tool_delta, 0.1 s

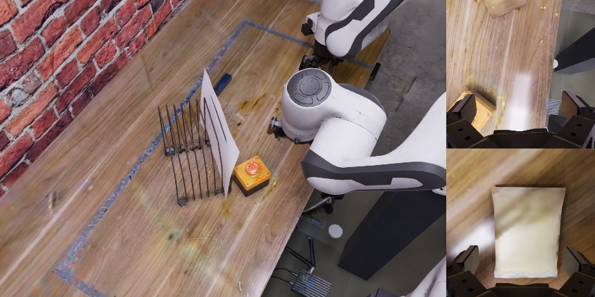R 303 951 888, 0 100 -2, 92 1 40, 85. L 180 800 532, 13 94 31, 95 -2 -32, 85. Camera 996, 0 84 54, 100 0 0

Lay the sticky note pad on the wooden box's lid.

R509506501498501500501 L463505465501495510500
